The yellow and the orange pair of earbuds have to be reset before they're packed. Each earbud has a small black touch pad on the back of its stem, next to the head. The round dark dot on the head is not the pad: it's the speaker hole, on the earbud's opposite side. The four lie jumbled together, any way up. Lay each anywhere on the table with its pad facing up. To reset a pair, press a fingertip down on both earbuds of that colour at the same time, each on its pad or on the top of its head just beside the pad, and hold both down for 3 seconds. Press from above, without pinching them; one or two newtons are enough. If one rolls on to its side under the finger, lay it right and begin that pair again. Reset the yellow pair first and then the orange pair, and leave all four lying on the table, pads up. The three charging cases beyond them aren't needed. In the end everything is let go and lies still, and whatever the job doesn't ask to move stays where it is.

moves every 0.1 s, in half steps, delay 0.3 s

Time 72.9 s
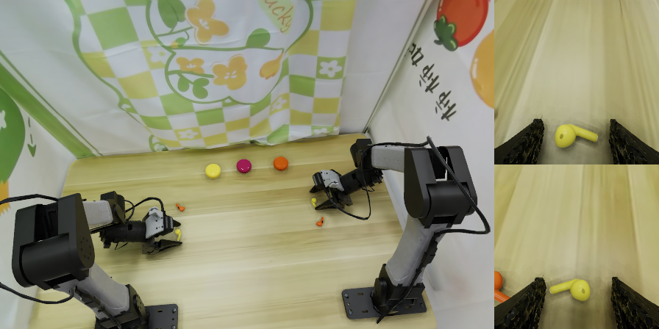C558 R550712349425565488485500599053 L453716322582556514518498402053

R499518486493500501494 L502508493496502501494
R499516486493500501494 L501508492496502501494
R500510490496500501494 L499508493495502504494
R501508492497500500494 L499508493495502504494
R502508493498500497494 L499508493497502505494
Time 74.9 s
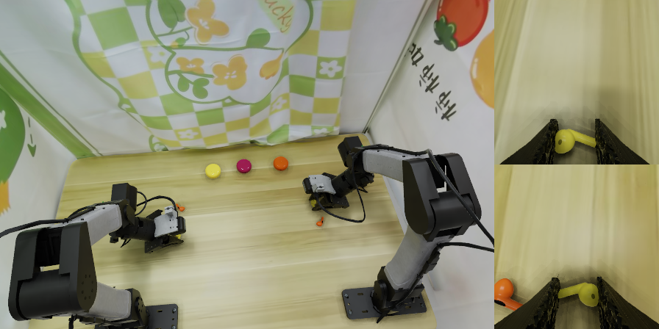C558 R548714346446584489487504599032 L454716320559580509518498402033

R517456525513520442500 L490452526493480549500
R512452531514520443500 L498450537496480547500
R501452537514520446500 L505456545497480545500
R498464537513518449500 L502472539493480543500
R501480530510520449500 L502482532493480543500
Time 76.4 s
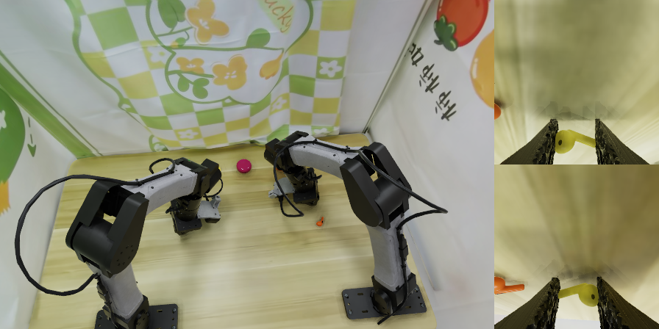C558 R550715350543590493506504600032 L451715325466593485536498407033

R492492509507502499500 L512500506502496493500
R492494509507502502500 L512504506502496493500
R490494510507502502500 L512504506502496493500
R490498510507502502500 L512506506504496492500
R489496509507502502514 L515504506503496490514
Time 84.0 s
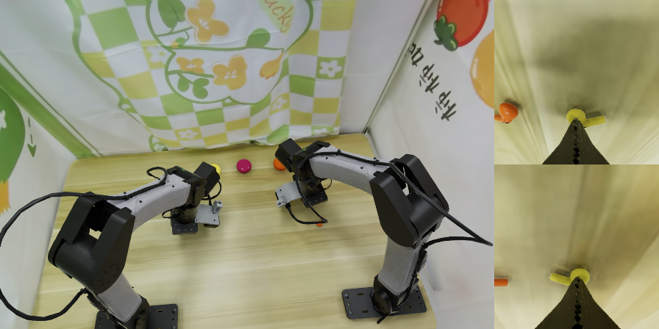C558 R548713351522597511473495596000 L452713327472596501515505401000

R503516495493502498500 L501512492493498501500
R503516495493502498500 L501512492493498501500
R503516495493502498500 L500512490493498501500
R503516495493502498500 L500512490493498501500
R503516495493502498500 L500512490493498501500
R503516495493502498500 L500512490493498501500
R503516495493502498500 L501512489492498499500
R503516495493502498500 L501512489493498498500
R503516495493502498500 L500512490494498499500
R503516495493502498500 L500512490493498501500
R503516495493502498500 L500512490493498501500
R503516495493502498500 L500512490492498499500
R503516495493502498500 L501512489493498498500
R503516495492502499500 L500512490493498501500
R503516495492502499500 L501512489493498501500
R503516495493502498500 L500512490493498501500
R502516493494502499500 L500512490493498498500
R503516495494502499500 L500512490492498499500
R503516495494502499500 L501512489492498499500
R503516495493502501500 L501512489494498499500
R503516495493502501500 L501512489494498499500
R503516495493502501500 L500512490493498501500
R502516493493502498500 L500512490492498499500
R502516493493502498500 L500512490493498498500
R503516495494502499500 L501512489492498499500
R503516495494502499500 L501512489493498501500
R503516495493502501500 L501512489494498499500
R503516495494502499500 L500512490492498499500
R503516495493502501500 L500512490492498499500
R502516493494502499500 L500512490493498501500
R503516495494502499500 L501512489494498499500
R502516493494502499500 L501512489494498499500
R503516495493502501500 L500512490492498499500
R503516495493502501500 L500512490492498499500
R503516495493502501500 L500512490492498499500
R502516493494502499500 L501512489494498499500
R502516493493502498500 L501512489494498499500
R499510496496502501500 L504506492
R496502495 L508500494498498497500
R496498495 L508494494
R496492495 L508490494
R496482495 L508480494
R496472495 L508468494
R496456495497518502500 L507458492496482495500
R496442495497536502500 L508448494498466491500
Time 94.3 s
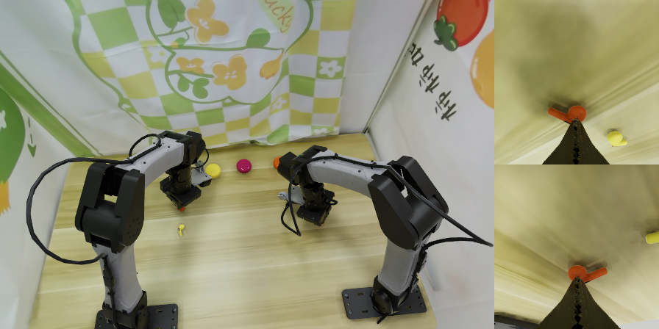C558 R553712332527595483556499583000 L451713341485597481577499436000

R502502499 L499504498
R503502498 L499506498
R503504498498500497500 L499506498498500501500
R503506498 L498508497
R505506496 L498510497496500501500
R505508496495500497500 L498512497
R505508496 L498512497
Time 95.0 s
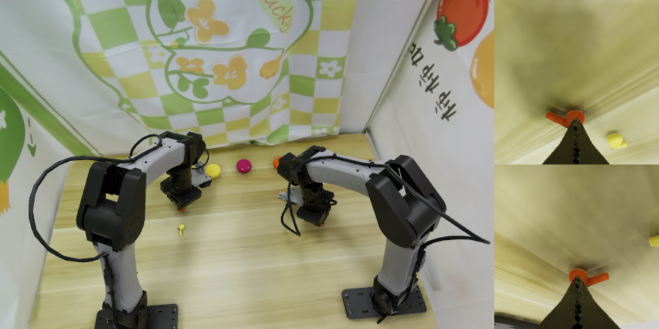C558 R553713332527595482556499583000 L451713340485597480577499436000

R505508496 L498512497
R505508496 L498510497
R505508496 L498512497
R505506496 L498510497
R505506496 L498510497
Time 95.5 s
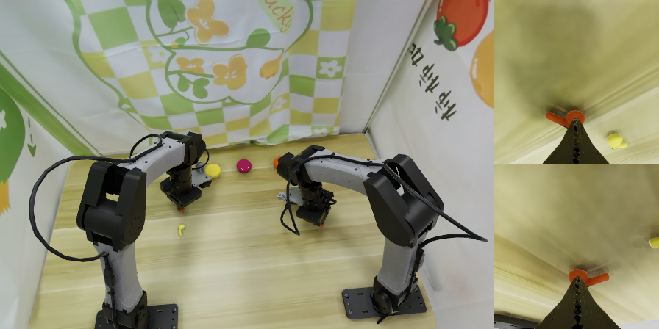C558 R553713332528594481556499583000 L451713340485597480577499436000

R505506496 L499510496
R505506496 L499510496
R505506496 L499510496
R503506495 L498510497
R503506495 L498510497
R505506496 L499510496
R505506496 L499510496
R505506496 L499510496
R505506496 L498510497
R503506495 L499510496
R505506496 L499510496
R505506496 L499510496
R505506496 L498510497
R503506495 L498510497
R505506496 L499510496
R505506496 L499510496
R505506496 L499510496
R503506495 L499510496
R505506496 L499510496
R505506496 L498510497
R505506496 L498510497
R505506496 L499510496
R505506496 L499510496
R505506496 L499510496
R503506495 L498510497
R503506495 L499510496
R505506496 L499510496
R505506496 L499510496
R505506496 L498510497
R505506496 L498510497
R505506496 L499510496
R503506495 L499510496
R503506495 L499510496
R505506496 L499510496
R505506496 L499510496
R502502499500500500500 L500504500500500500500
R497496502501500502500 L502498503
R498490501 L502494503
R498486501 L502488503
R498476501 L501478504
R498466501 L502468503
R498456501511500514540 L501458502513500490540
R500450497518500526540 L500450497522500483540
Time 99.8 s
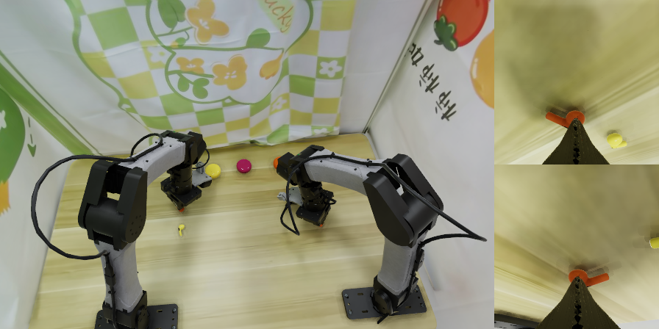C558 R553713332528594481556500583000 L452713341485597479577498436000

R508434491527498537540 L494432489530500477540
R513422490530498545531 L489414493541502471531
R519426492533498548522 L483410495544502468523
R524434489533496548507 L480418488544504468508
R520450487531494546500 L486436488544506468500
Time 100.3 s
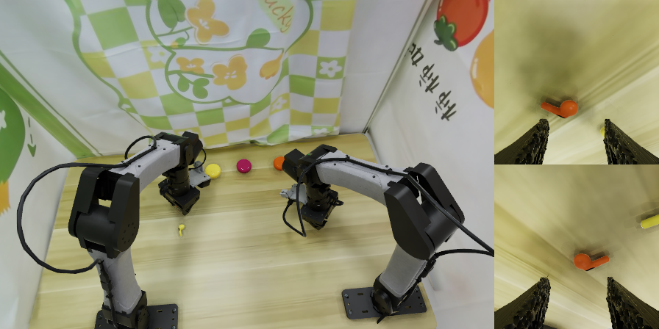C558 R553705331515598490558499582063 L451708339493599487578497437063

R513460490534492547500 L491448492544506468500
R499474498526492533500 L500462503534508476500
R492484506517492522500 L506470513526508485500
R487490510513492513500 L509476518519508492500
R492494509510494510500 L507480512516506495500
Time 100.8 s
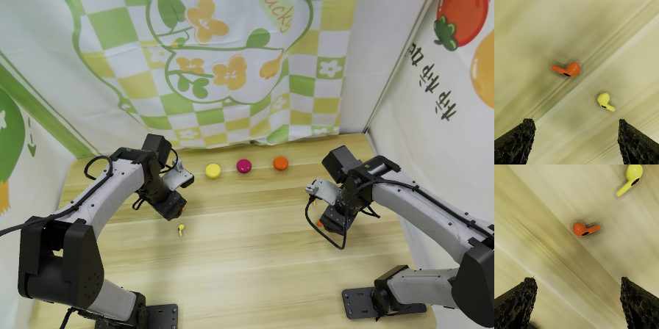C558 R559696327489599507560501580070 L447699334510599506579496438070

R495494507509496508500 L505480509515504496500
R498494507508496507500 L503480508515504496500
R499492506509496505500 L502482506512504496500
R498492504508498504500 L501484504509502498500
R497494502 L500494503
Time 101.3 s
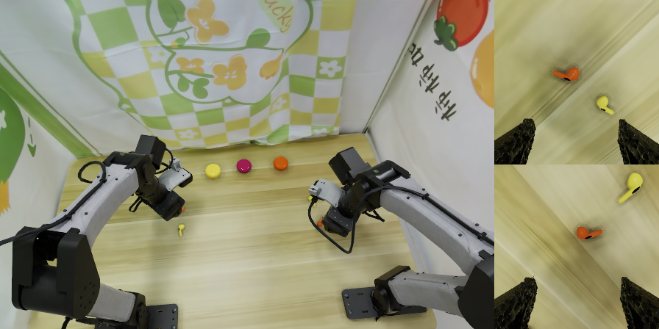C558 R558696327485598508557502582070 L448698335513599511577496437070

hold
hold
hold
hold
hold
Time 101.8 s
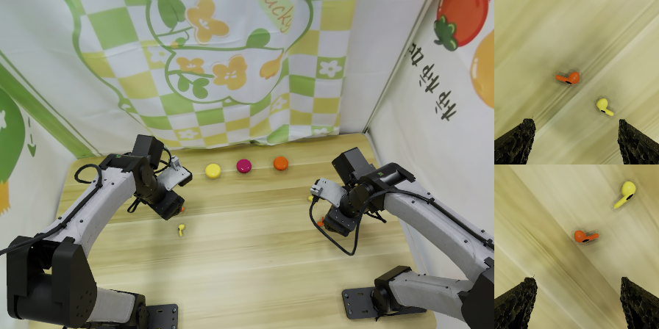C558 R558694328483598512557500582070 L448696336515598514576498435070

hold
hold
hold
hold
hold
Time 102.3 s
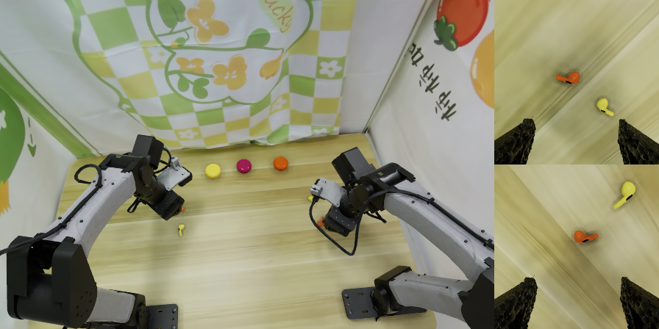C558 R558694328483598512557500582070 L448696336515598514576498435070

hold
hold
hold
hold
hold
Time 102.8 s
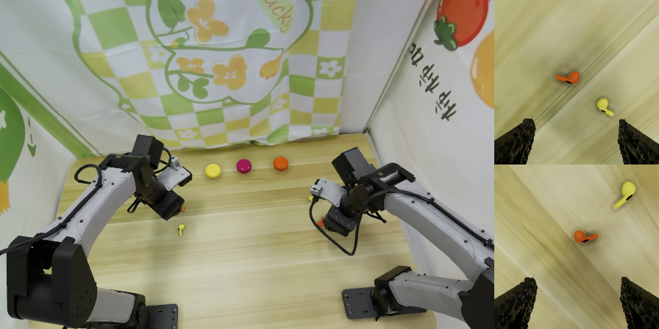C558 R558694328483598512557500582070 L448696336515598514576498435070

done
